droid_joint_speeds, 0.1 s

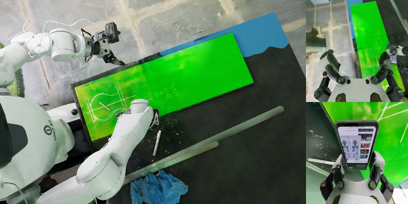R joints 28 -100 -64 -74 -70 -38 -22, 438 -34 32, 0 0 -100, 28 96 0, 79. L joints 70 -54 -86 -136 57 23 -82, 456 244 273, 81 -11 -58, -14 -99 0, 120. Camera 451 -128 1162, 5 13 -99, 94 -34 1

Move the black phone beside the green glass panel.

[0.20, 0.34, 0.02, -0.64, -0.23, 0.24, 0.22, 0.49, 0.00, 0.00, 0.00, 0.00, 0.00, 0.00, 0.00, 0.00]
